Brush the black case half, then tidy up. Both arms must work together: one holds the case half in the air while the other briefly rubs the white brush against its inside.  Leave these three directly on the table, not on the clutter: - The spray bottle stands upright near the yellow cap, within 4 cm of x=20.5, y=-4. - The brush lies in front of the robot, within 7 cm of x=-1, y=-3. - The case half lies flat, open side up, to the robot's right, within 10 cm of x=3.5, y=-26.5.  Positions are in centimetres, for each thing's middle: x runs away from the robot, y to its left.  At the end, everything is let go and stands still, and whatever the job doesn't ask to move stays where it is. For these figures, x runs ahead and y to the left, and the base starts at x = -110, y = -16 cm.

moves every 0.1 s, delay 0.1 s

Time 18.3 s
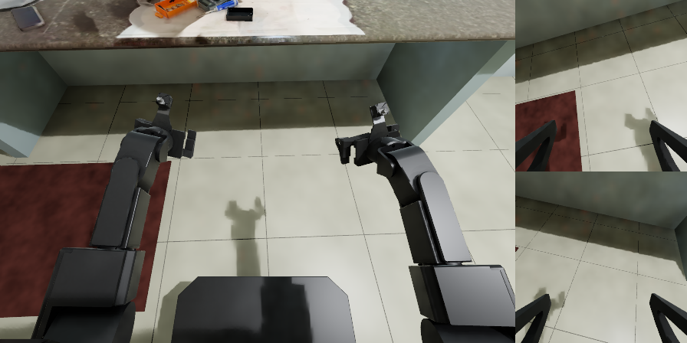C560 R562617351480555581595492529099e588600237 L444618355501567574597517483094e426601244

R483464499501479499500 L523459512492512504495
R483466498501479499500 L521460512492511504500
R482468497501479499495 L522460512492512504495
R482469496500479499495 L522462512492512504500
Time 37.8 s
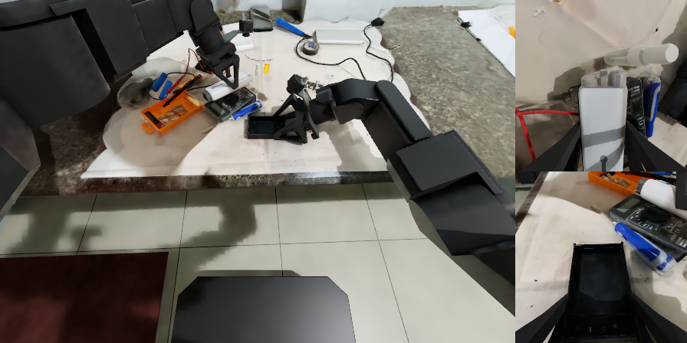C560 R508605347415553502503501600059e586580285 L482598376534593488550472418041e436530316

R498496497 L499494499
R498492498 L497490499
R499487498 L497478498
R500481498502500501490 L492468499
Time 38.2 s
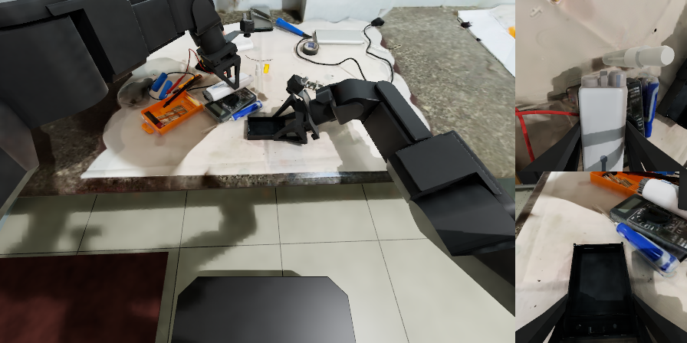C560 R508605346415553501502502600059e586580285 L483598375533594488551471419041e435529316

R503479498503502503490e516493497 L493457497503502496490
R504479496503502506490e517495494 L499449495504503493490
R507487492503502505490 L510451487506506488490e467475491
R505488492502503507490 L518454481508508484490e468480490
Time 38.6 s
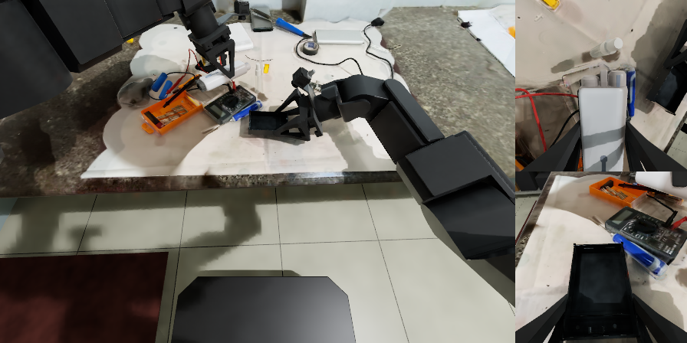C560 R509600345413550504505501600059e590579283 L482585373539591488548469417041e426525314

R506487493503503509490 L521459473508511483490
R509485497504505509490 L526461470508512478490
R510486498504505508490 L530460469509513476490
R509486495503504508490 L529464467508512477490
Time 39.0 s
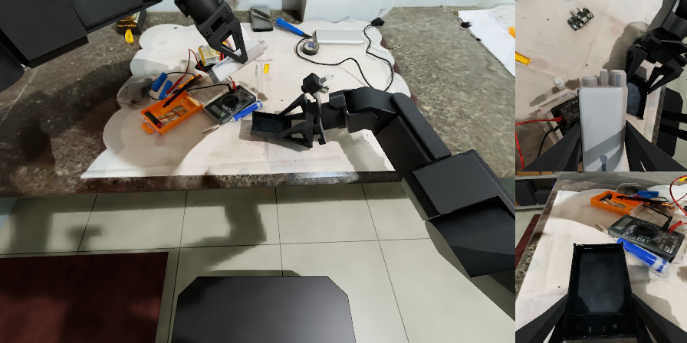C560 R510599342409540509510501599059e592583276 L493570364560579492527470408041e416522310

R509486496503505507490 L526468468508512477490
R510485496503505508490 L524470470509512477490
R508484497504505508490 L521478474508511478490
R507484498504505507490 L520485475508511478490
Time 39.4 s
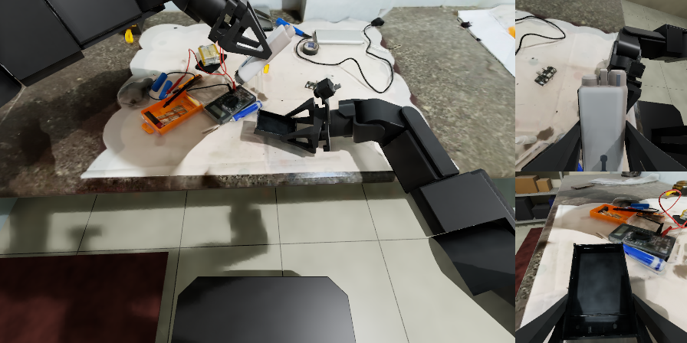C560 R513597339406531515516502599059e594587269 L505559352581557487501477403041e412528307

R503480499503504508490 L518492478508510477490
R499478501503504508490 L519496478507511477490
R495475503503504508490 L520497481506510480490
R491473503504504508490 L517498488504507482490e519538495
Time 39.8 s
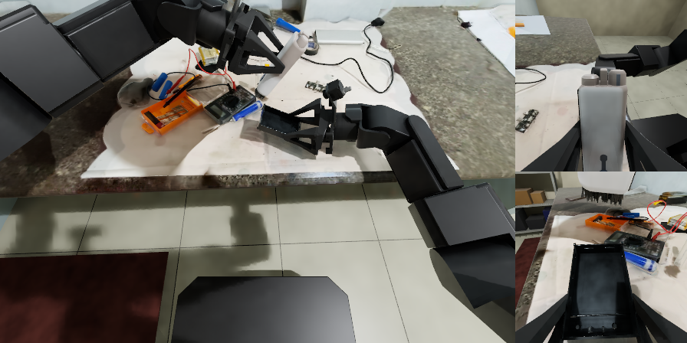C560 R514594339405524521522502597059e593590265 L511559341592533478479492403041e412540305

R488473502504503508490 L508498496502504487490e513528495
R488474502504502508490 L504500501501501492490
R492479502503502506490 L500499504501500497490
R494481502502501505490 L499494504
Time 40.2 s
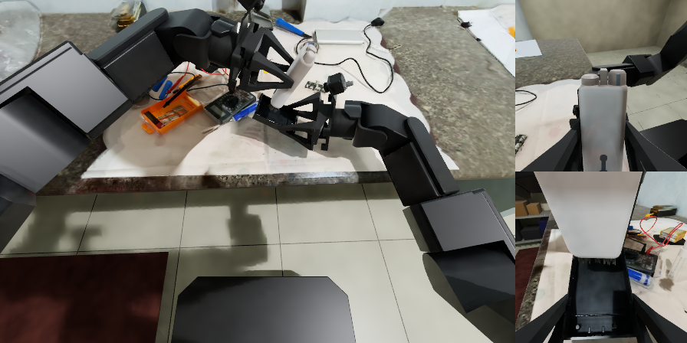C560 R512589340405517526526502596059e591592263 L515562338594521472472499404041e417551304

R495485500502500504490 L500495503
R496487501502500503490 L501493502
R496488501502500503490 L501494502
R497488501503500503490 L502494501
